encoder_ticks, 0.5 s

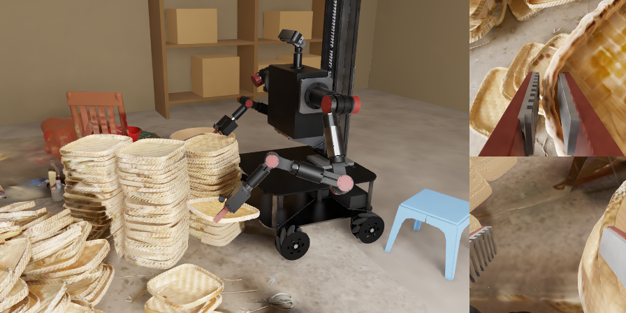R joints 65 -69 -71 -136 27 65 3, 303 -400 376, 76 0 -65, 0 -100 -1, 70. L joints -95 -58 109 -114 -18 65 -3, 540 443 350, 68 -11 -73, -38 -90 -21, 12. Camera 943 1738 1088, -32 -88 -34, -94 34 0
2789,1258,1237,505,2351,2784,2080,70,966,1385,3288,747,1842,2784,2015,12

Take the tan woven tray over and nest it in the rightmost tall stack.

2849,1260,1240,484,2362,2863,2080,70,805,1453,3257,598,1698,3013,1928,0
